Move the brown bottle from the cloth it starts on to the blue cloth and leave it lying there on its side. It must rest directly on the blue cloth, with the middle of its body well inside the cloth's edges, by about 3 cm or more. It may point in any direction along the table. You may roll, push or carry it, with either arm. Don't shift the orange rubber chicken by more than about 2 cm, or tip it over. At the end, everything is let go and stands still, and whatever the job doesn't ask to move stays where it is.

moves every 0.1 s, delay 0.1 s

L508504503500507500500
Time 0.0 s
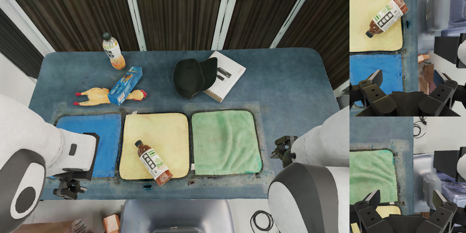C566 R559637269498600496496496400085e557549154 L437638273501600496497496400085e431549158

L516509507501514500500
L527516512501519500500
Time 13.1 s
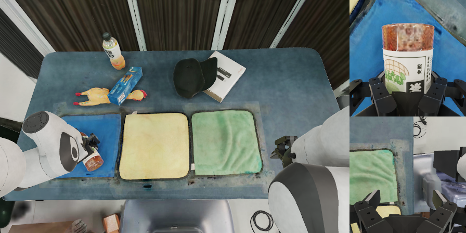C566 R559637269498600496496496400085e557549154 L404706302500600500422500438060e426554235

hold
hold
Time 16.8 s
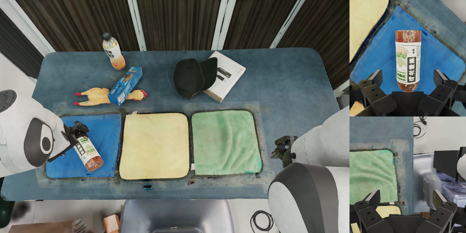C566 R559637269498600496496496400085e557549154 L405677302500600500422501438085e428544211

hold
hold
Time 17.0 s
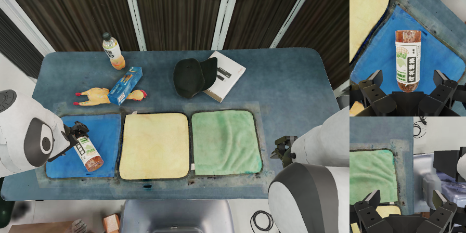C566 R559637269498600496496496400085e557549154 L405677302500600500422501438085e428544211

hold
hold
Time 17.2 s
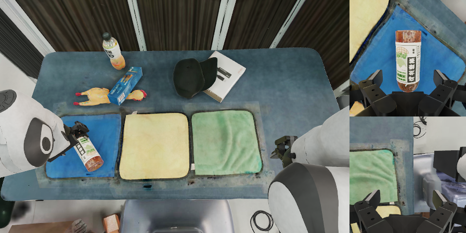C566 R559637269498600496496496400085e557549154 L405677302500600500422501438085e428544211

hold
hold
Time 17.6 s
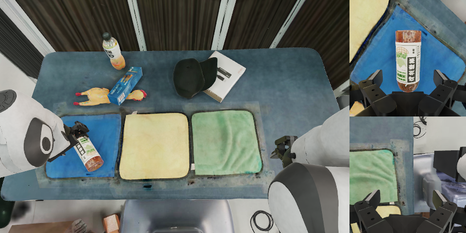C566 R559637269498600496496496400085e557549154 L405677302500600500422501438085e428544211

hold
hold
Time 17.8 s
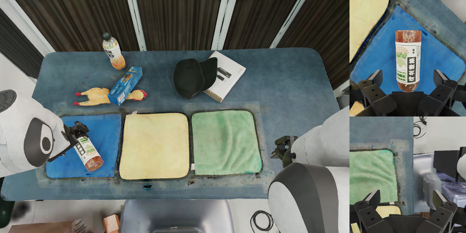C566 R559637269498600496496496400085e557549154 L405677302500600500422501438085e428544211

done
